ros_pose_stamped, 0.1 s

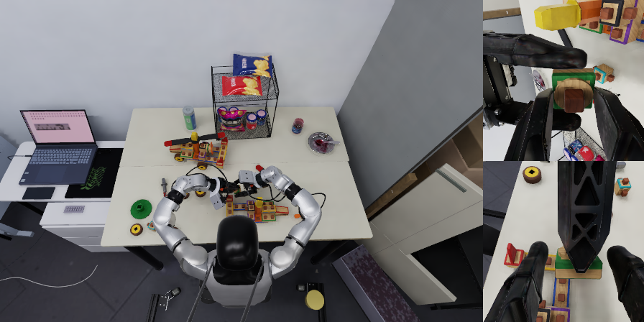R 311 4 202, -6 79 -62, 99 12 6, 45. L 310 15 200, 13 -80 -59, -1 59 -80, 30. Camera -157 8 1169, 53 -2 -85, -1 -100 2
right_pose: {position: {x: 0.3110, y: 0.0039, z: 0.2020}, orientation: {x: -0.586, y: -0.682, z: -0.310, w: 0.309}}
right_gripper: {position: 0.0450}
left_pose: {position: {x: 0.3098, y: 0.0151, z: 0.2002}, orientation: {x: -0.032, y: 0.891, z: -0.449, w: 0.055}}
left_gripper: {position: 0.0301}

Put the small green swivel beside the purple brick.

right_pose: {position: {x: 0.3120, y: -0.0005, z: 0.2048}, orientation: {x: -0.588, y: -0.681, z: -0.310, w: 0.308}}
right_gripper: {position: 0.0460}
left_pose: {position: {x: 0.3101, y: 0.0152, z: 0.2002}, orientation: {x: -0.032, y: 0.891, z: -0.449, w: 0.055}}
left_gripper: {position: 0.0000}
